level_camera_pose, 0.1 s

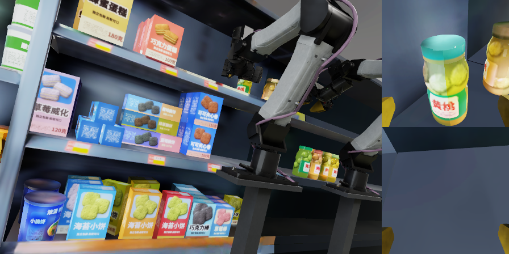R 474 -214 1028, -39 57 72, 89 2 46, 94. L 156 -253 931, 36 9 93, 93 6 -37, 93. Camera 91, 0 -1 100, 97 -23 0
R619446507461557572589502546094 L539437483536509593593506463093

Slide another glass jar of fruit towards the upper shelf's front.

L539443483537516592593499463094
